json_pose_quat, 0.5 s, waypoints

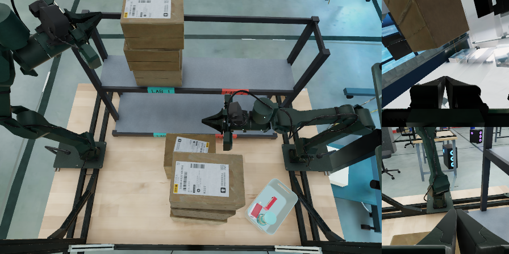R 14 -20 343, 8 98 -16, 99 -9 -7, 0. L 146 259 633, 66 -75 3, 68 62 39, 0. Camera -331 45 1028, 43 -2 -90, 0 -100 3
{"right": {"position": [0.014, -0.020, 0.343], "rotation": [0.455, -0.578, -0.496, -0.461], "gripper": 0.000}, "left": {"position": [0.146, 0.259, 0.633], "rotation": [0.701, 0.405, 0.565, -0.161], "gripper": 0.000}}

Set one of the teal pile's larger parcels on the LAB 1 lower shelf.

{"right": {"position": [-0.026, -0.080, 0.223], "rotation": [0.419, -0.600, -0.536, -0.422]}, "left": {"position": [0.145, 0.260, 0.634], "rotation": [0.701, 0.404, 0.565, -0.164]}}
